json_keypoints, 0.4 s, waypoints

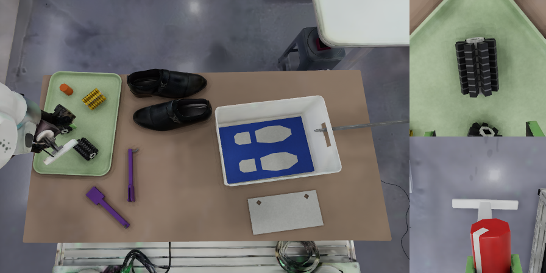R 532 -738 105, 0 5 -100, -100 -9 0, 29. L 485 417 133, 0 0 -100, -75 66 0, 70. Camera 305 3 847, 23 -1 -97, -2 -100 0
{"right": {"points": [531.9, -743.3, 224.6, 556.2, -735.7, 104.8, 507.7, -740.1, 104.6]}, "left": {"points": [484.3, 417.6, 252.6, 450.8, 447.1, 132.4, 518.4, 387.4, 132.7]}}

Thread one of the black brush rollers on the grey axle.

{"right": {"points": [528.5, -690.6, 225.7, 538.4, -684.3, 105.9, 518.5, -686.1, 105.8]}, "left": {"points": [466.7, 401.6, 198.9, 433.0, 431.2, 78.7, 500.7, 371.6, 79.0]}}
